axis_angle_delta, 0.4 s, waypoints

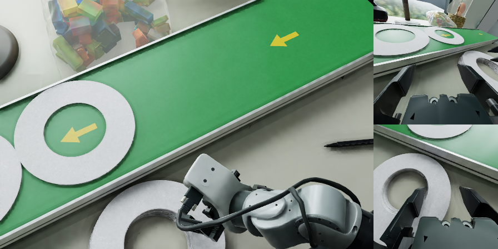R 270 -99 35, 66 34 -67, 47 -88 1, 66. L 305 164 51, 80 -53 -28, -50 -85 19, 83. Camera 64 26 673, 44 -25 -86, -49 -87 0

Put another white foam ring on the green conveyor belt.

right position: 0.0 0.3 -0.5; rotation: 0.87 0.15 0.47 0.6
left position: 0.0 0.0 0.0
